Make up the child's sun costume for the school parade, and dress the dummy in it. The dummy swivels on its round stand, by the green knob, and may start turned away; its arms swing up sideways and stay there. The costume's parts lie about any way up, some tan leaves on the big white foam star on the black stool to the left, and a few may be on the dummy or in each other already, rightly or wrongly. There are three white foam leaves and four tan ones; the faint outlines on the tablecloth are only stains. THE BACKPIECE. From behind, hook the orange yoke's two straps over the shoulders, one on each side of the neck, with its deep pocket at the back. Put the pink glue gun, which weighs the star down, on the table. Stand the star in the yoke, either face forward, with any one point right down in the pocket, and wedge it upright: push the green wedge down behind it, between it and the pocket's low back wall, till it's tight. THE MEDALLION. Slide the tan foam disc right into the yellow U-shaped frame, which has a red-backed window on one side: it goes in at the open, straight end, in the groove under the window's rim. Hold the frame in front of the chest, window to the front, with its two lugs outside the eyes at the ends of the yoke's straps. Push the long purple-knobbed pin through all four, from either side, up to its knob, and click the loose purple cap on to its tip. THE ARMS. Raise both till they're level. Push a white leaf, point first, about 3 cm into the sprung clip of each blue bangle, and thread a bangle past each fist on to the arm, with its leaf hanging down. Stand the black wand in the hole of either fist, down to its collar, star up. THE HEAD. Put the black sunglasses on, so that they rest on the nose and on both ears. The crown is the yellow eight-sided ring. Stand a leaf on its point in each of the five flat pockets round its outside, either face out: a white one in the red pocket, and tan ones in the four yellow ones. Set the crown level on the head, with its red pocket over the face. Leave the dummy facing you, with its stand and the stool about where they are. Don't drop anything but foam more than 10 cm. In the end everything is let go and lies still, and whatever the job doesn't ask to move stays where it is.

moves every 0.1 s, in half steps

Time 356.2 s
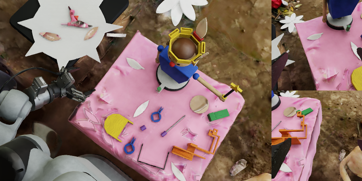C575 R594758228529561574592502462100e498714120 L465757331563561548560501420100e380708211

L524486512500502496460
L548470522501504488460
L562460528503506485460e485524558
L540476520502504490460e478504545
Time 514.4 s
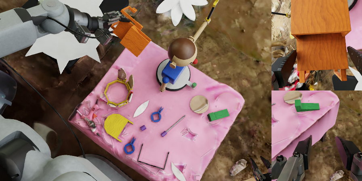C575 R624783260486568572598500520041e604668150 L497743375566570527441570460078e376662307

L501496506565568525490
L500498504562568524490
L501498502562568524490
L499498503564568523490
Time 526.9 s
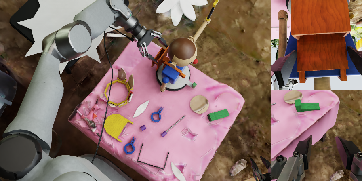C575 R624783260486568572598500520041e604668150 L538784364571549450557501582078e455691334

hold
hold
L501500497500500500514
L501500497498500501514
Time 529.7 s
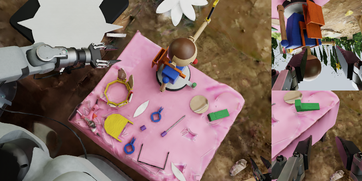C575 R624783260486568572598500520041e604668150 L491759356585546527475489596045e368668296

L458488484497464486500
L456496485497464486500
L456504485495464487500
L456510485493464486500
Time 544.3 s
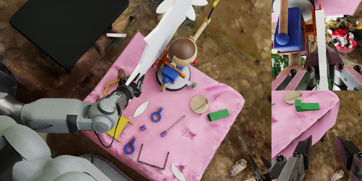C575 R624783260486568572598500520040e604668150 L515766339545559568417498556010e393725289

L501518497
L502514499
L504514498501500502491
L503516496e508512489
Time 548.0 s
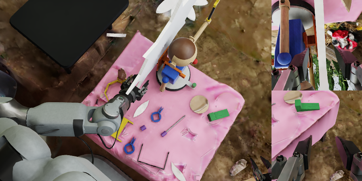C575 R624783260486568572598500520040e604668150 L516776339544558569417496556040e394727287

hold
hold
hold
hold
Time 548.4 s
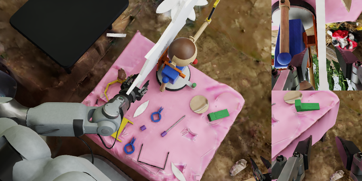C575 R624783260486568572598500520040e604668150 L516776339544558569417496556042e394727286

L490488485
L483476471
L471458452
L463448442
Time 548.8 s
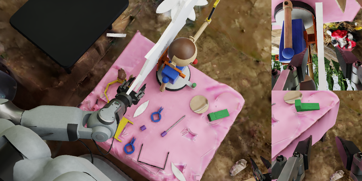C575 R624783260486568572598500520040e604668150 L512771333543558569417496556042e391726285

L486470430497506499511
L514494427496512500511
L517506446496510500509
L528516458496510500500e510518481
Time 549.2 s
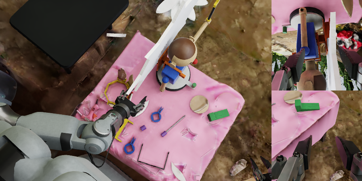C575 R624783260486568572598500520040e604668150 L513769322547559565420497560053e389725283

L541528458494514501500e519526481
L547538455492514502500
L549536463496514500500
L555534467496514500500
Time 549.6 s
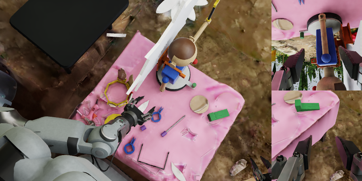C575 R624783260486568572598500520040e604668150 L523776312554562557428500569054e394731280

L554536470496514502500
L559532474496514502500
L560534476496514502500
L560532478496514502500
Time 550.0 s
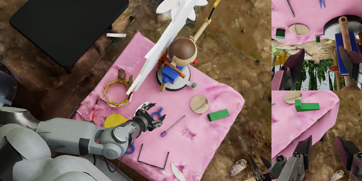C575 R624783260486568572598500520040e604668150 L535782306559564549435502576054e402735281

L561534479496516502500e546514528
L563532483496516502500e550510535
L563532487499514503500
L564532489499514503500
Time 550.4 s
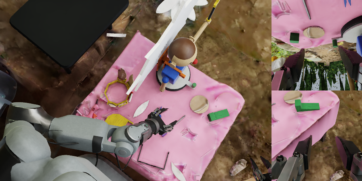C575 R624783260486568572598500520040e604668150 L548789302563566541444503583054e412738286

L564532489499514503500
L563530494499514503500
L565532495499514503500e560498541
L566534502500514504500e563494548
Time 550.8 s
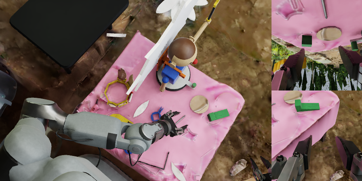C575 R624783260486568572598500520040e604668150 L561796299566568533452504588054e423740290

L565530504502516504500
L565530509502514504500
L563534512503512505500
L559530514502512504500e563486535
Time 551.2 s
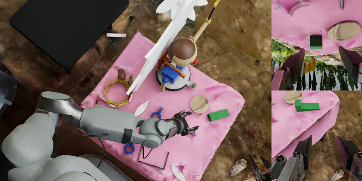C575 R624783260486568572598500520040e604668150 L573801299567569527460503592054e434740295

L538520512501508502500e544482536
L529516517502506504500
L531516507502506504500
L531514508501506502500
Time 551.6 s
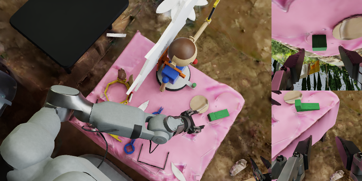C575 R624783260486568572598500520040e604668150 L581805301568570523466502594054e443737300

L524512508e530486523
L518510509501502502500e526482525
L515506508504504503500
L514504506
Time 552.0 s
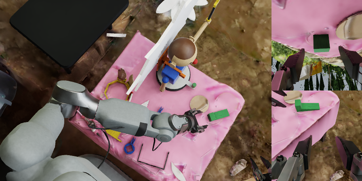C575 R624783260486568572598500520040e604668150 L584807302568571522468501595054e448735303

L512504505
L511506503500502500500
L511506503e516486519
L510504506501502502500e517484520
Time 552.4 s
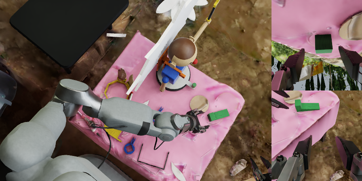C575 R624783260486568572598500520040e604668150 L587808301568571520469502595054e450734304

L506500508
L503498505
hold
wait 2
L513508504
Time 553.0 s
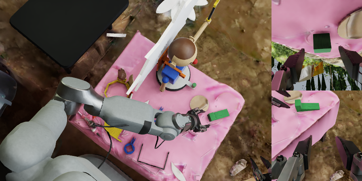C575 R624783260486568572598500520040e604668150 L587808302567571521470501595054e451733305

L525518509
L527522513
L524522515
L520520512
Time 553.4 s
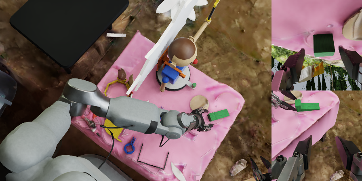C575 R624783260486568572598500520040e604668150 L593812304567571520470501595054e457733304

L519520510e524492503
L509514509502500499460e514492506
L503506505502502499460
L499502503500500500460
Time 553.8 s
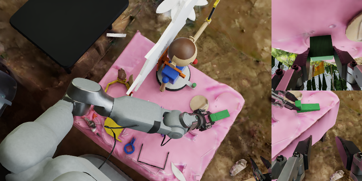C575 R624783260486568572598500520040e604668150 L595814304568571520471501596034e460732305

L497500504500500500467
L497500506500500500467
L497500506500500500467
L497484506
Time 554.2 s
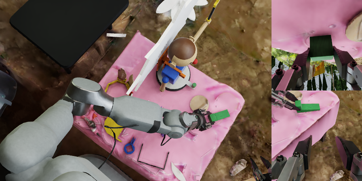C575 R624783260486568572598500520040e604668150 L595814304568571520471501596034e460732305

L497466504
L501452506
L504448507
L502466508
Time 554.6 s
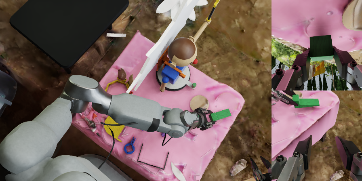C575 R624783260486568572598500520040e604668150 L595807304568571519471501596034e458730307

L501484506
L498496505
L497498508
L498498505
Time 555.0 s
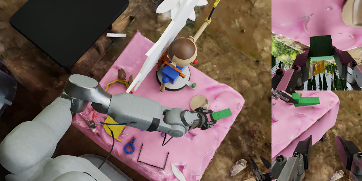C575 R624783260486568572598500520040e604668150 L595806304568571520471501596034e458730307

L498498505
L498498505
L498500505
L500500504
hold
hold
L499498503
L499498503
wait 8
L489496474496490500490
L475492448493480499490
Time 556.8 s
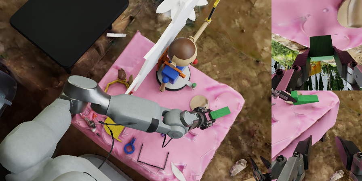C575 R624783260486568572598500520040e604668150 L592805304566571524465501594034e457732305

L474488419487480498490
L486490435489488497490
L483486446489486497490e490516480
L469486444487480498490e484518474
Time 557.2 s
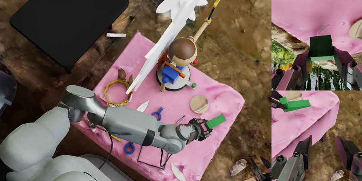C575 R624783260486568572598500520040e604668150 L587803293564572527453508588034e454737299

L463484425485482497490
L452486435480482497490
L444482453478482496490
L443486473478484498490
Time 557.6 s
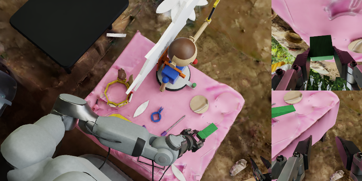C575 R624783260486568572598500520040e604668150 L577801282561575525442520579034e446741293

L439488482478486498490
L435484491476486497490
L432486495476486497490
L434484498478486496490
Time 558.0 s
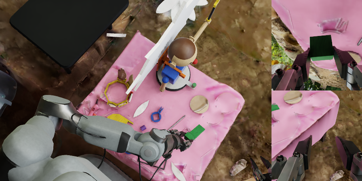C575 R624783260486568572598500520040e604668150 L563798281560578519435533568034e432741292

L432484495476488497490
L434484494476488497490
L436482498477488499490
L432482495477488499490
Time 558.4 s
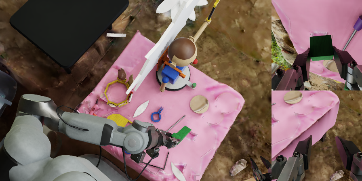C575 R624783260486568572598500520040e604668150 L549796280559580511430545556034e418737292

L432478499478486498490
L431478498479486502490
L432476499479488504490
L431474502479488504490
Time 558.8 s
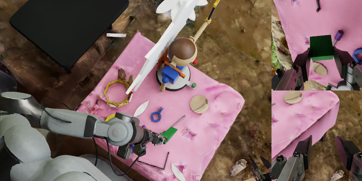C575 R624783260486568572598500520040e604668150 L535792279557582503424551541034e404731292

L454482503486492503490
L456480503488492504490
L444476500483490507490
L430472505482488509490
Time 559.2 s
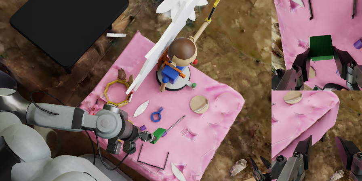C575 R624783260486568572598500520040e604668150 L523788279553585496420551530034e395723294

L456478507489492506490
L456478507489492506490
L443476503484488508490
L431470511486488512490
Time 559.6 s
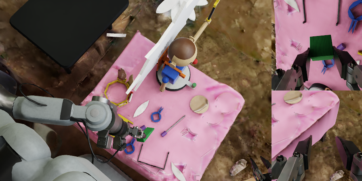C575 R624783260486568572598500520040e604668150 L512784280548587491415549519034e387714296

L455478508490492507490
L456478511490490507490
L446474508485486510490e464446505
L437468517486484512490e461430507
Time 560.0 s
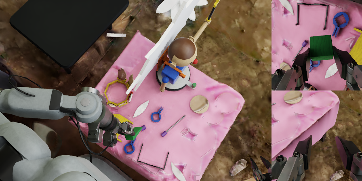C575 R624783260486568572598500520040e605668151 L501778281543589486410544507034e380703298

L460478514493490508490
R492512527496494497500 L461480516496490509490
R485524553492488497500 L450474512490484512490
R477528568490484498500 L441470522489482513490
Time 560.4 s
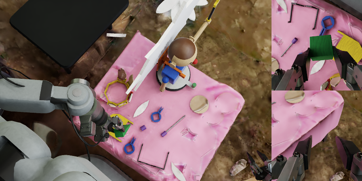C575 R622786267482571568597500525040e607669158 L492773283537591483407537495034e376689300

R490520541493492499500 L464480517493490508490
R490518541495492498500 L465480523494490510490
R486526550492490497500 L457474522489484510490
R476526567492486497500 L451470537490482512490
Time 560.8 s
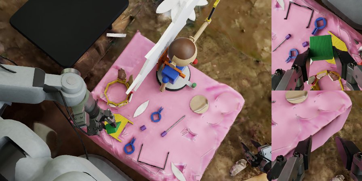C575 R618790278478574563595500532040e610671169 L484768286533592479406530483034e374670305

R486516543495490498500e506520542 L463484528494488510490
R485516541495492498500e503522537 L476484540492490506490
R479520551492492497500 L478478545485486506490
R467518567494486497500 L475476565486484507490
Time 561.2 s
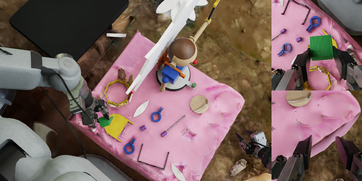C575 R614794288475578558592500539040e611675180 L479763292531591472407523473034e377650308

R481512546496490497500 L484484547491488505490
R485512540496494497500 L494486553489490501490e503492501
R475516547494492497500 L501482558481488499490
R461516563494488497500 L505480583481484499490
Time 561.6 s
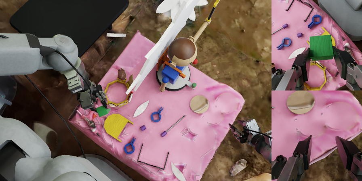C575 R608796298473580553589500545040e611677191 L477759302531588464409518464034e377652307

R476510544496492497500e494522539 L505488558488488499490
R478510541496494497500e493524531 L513490559488488499490
R470512547495494498500 L516488561481486499490
R454508563496490497500 L539480579477480491490
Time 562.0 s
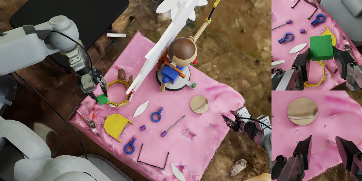C575 R602799308471582549586500550040e610681201 L478756312533583456411512455034e375678304

R472506542499492498500 L526484563488486495490
R475506538497494499500 L525494557487488498490e534536525
R467508544496494497500 L522498560483486502490e540510542
R449506558496490497500 L528500576479482504490
